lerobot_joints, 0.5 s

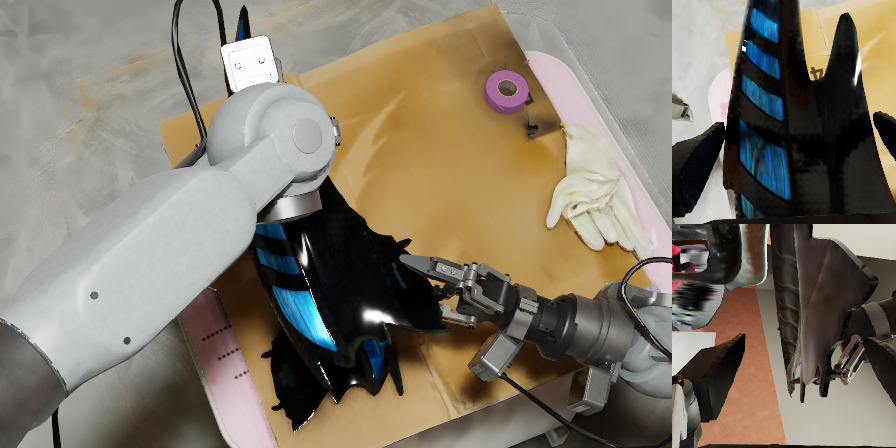R joints -6 30 -82 85 -35 4 68, 484 -140 256, 59 76 26, -23 -15 96, 77. L joints -36 -79 75 -75 -149 25 -56, 650 -69 287, 45 -12 -88, -19 -98 3, 91. Camera 104 86 1271, 40 -17 -90, -39 -92 0
{"right_j1.pos": -6.2, "right_j2.pos": 29.6, "right_j3.pos": -82.1, "right_j4.pos": 84.6, "right_j5.pos": -34.9, "right_j6.pos": 4.2, "right_j7.pos": 67.6, "right_grip.pos": 77, "left_j1.pos": -36.0, "left_j2.pos": -79.1, "left_j3.pos": 75.2, "left_j4.pos": -74.8, "left_j5.pos": -149.0, "left_j6.pos": 25.4, "left_j7.pos": -55.6, "left_grip.pos": 91}

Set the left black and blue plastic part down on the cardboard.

{"right_j1.pos": -7.8, "right_j2.pos": 29.6, "right_j3.pos": -79.6, "right_j4.pos": 84.6, "right_j5.pos": -35.6, "right_j6.pos": 4.6, "right_j7.pos": 66.8, "right_grip.pos": 74, "left_j1.pos": -36.0, "left_j2.pos": -79.1, "left_j3.pos": 75.2, "left_j4.pos": -74.8, "left_j5.pos": -149.0, "left_j6.pos": 25.4, "left_j7.pos": -55.6, "left_grip.pos": 80}
